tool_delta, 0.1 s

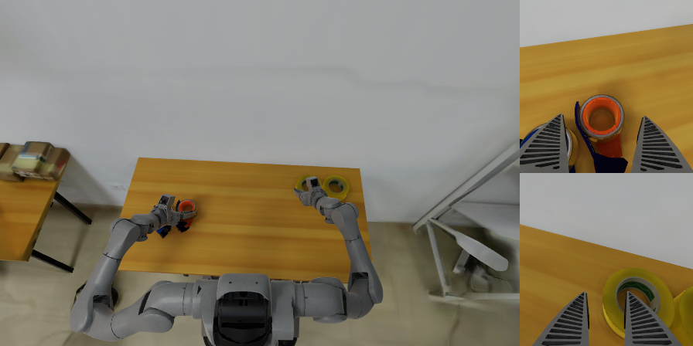R 215 1283 689, -21 72 66, 95 0 30, 55. L -346 1281 580, 20 80 57, 94 0 -33, 112. Camera 1378, 1 86 52, 100 -1 0

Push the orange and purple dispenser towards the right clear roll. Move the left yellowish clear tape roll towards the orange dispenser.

R503501506501499500499 L496499504499497502500
